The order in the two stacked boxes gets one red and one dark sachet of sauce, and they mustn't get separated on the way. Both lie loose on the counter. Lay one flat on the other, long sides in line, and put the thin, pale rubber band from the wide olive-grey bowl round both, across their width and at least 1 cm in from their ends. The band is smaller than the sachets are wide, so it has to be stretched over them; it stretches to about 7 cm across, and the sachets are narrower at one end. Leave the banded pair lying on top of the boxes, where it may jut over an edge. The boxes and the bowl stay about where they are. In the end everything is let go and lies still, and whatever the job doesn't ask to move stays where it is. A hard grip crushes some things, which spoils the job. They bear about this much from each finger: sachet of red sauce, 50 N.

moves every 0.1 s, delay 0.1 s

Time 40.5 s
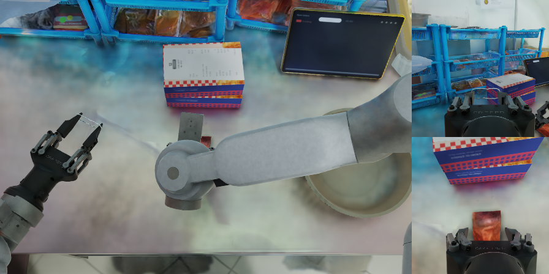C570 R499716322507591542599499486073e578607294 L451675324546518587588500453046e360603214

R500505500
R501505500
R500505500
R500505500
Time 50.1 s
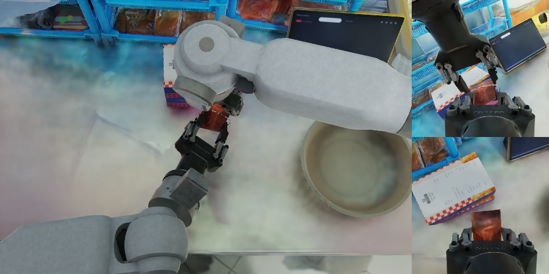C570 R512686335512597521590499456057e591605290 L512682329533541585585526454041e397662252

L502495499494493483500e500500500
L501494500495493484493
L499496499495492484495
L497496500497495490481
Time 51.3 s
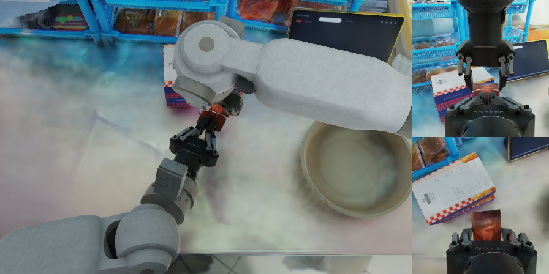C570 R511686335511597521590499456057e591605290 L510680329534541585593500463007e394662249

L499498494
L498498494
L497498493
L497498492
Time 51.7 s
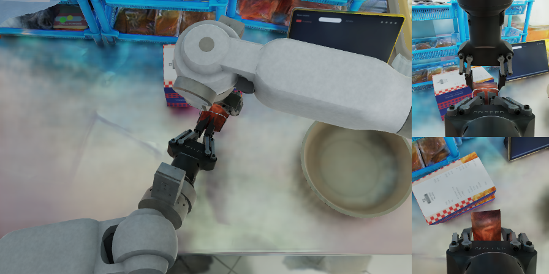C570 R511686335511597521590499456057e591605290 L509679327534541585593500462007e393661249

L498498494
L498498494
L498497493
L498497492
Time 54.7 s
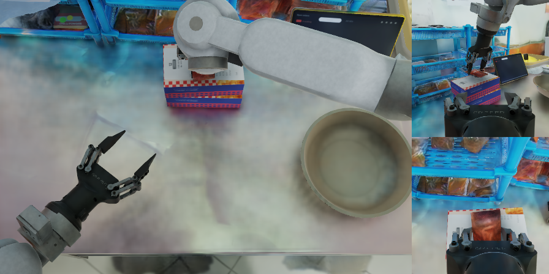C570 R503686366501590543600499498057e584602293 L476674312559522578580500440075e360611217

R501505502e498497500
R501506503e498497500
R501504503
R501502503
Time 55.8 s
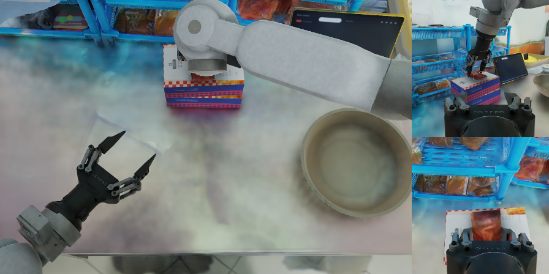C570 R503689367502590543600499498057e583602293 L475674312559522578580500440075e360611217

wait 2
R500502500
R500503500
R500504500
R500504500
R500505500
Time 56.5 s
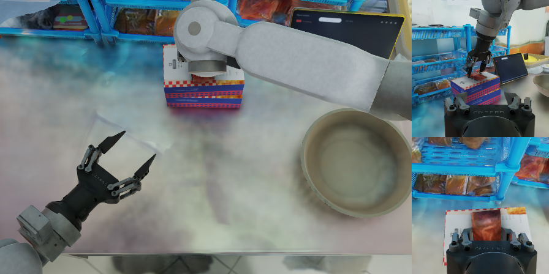C570 R503690367501590543600499498057e583603293 L475674312559522578580500440075e360611217

R500505500
R500505500
R500505500
R500505500
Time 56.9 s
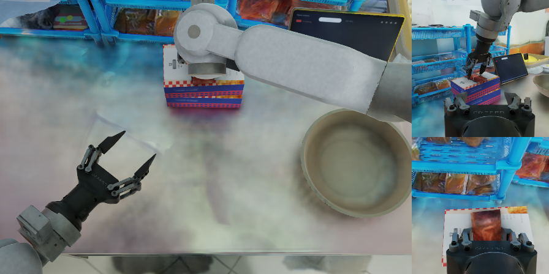C570 R503692367501590544600499498057e583604293 L475674312559522578580500440075e360611217

R500500500
R500500500
hold
hold
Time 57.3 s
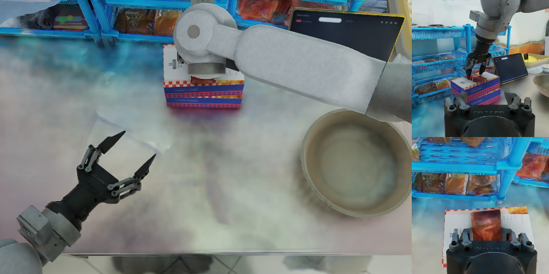C570 R503692368501590543600499498057e583604293 L475674312559522578580500440075e360611217

R500500500
R500499500
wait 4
R500499500500500500520
R500499500500500500520
R500499500500500500516
R500499500501500500505
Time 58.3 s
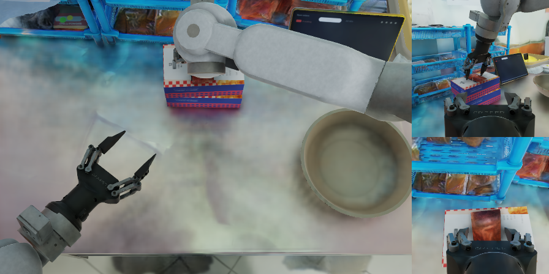C570 R503692368502590543600499498075e583604293 L475674312559522578580500440075e360611217

hold
hold
hold
hold
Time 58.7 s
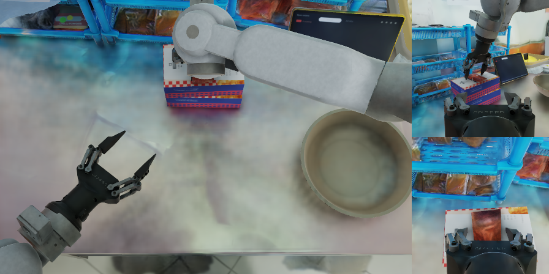C570 R503691368502590544600499498075e583603293 L475674312559522578580500440075e360611217

hold
R501489500
R501479500
R507472497501497501500
R513473493502494501500
R523478489503491501500
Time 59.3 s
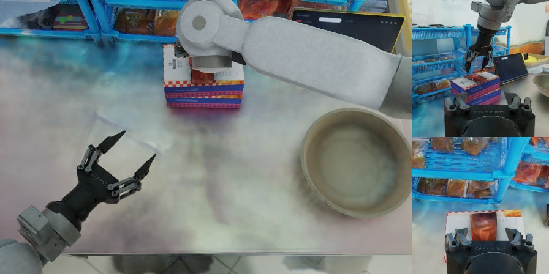C570 R506682366500589545600499502075e589599290 L475674312559522578580500440075e360611217

R525482485503488501500
R526486485502490501500
R526487485503490501500
R527487484503488501500
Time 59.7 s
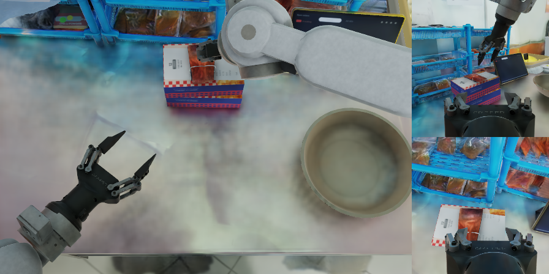C570 R516675361492587549598500517075e604595282 L475674312559522578580500440075e360611217

R528488484503489501500e537481472
R528487484503490501500e534478469
R529486484503490500500
R527487486503491501500
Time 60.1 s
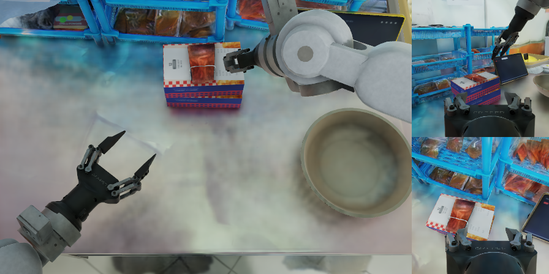C570 R527670354483584551594500533075e617590271 L475674312559522578580500440075e360611217

R516493491501494501500
R513495492501495501500e511481483
R512493492502494501500e509477482
R516493494502496499500
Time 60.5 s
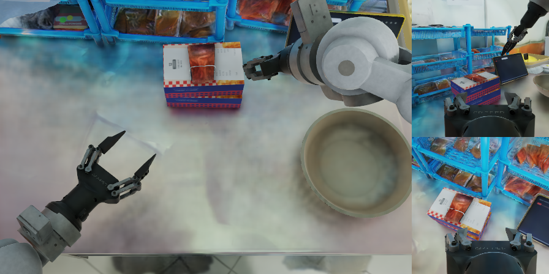C570 R533667351477583551591500541075e625587262 L475674312559522578580500440075e360611217

R512495494501497500500
R508497494500497501500
R507498496500497500500e501482490
R505498497e497476493
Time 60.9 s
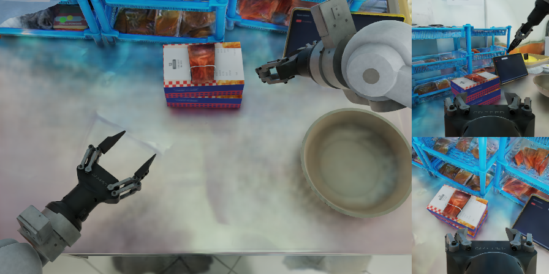C570 R537665348474582551589500545075e628584256 L475674312559522578580500440075e360611217

R506497498501498499500
R504498497
R504499497500498500500e498485494
R503499497e496480494
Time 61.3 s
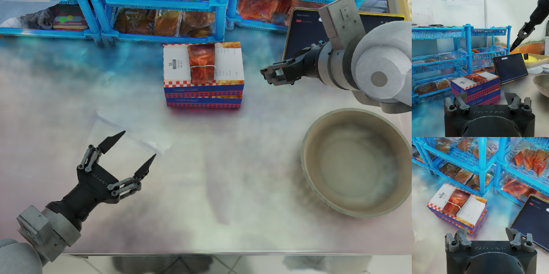C570 R539664347473582551588500547075e628578254 L475674312559522578580500440075e360611217

R504499499
R501500499
Re498494499
Re498494499
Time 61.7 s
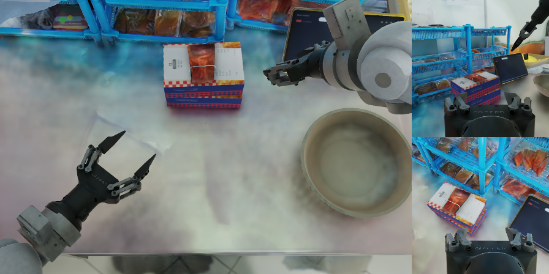C570 R540664347473582551588499548075e627574253 L475674312559522578580500440075e360611217

hold
hold
hold
hold
hold
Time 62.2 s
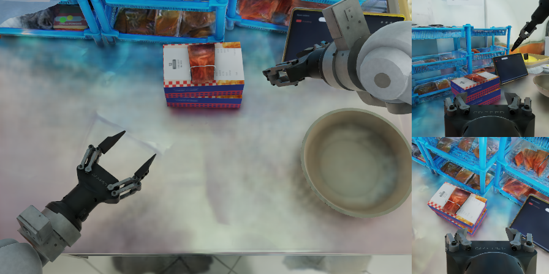C570 R540664347473582551588499548075e626573253 L475674312559522578580500440075e360611217

hold
hold
hold
hold
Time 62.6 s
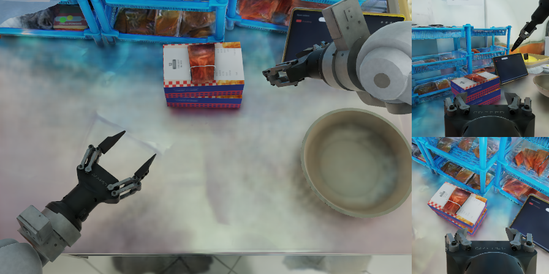C570 R540664347473582551588499548075e626573253 L475674312559522578580500440075e360611217

hold
hold
hold
hold
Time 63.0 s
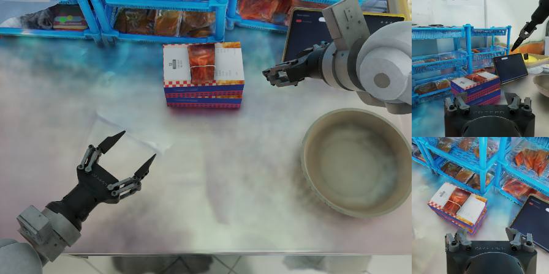C570 R540664347473582551588499548075e626573253 L475674312559522578580500440075e360611217

done
